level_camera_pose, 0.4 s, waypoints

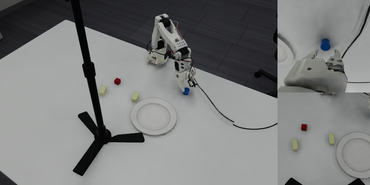R 195 675 657, 16 95 -27, 84 1 55, 39. Camera 712, 0 73 68, 100 0 0
R549669414516595473584501555039

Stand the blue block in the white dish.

R549674415516595473584501555036
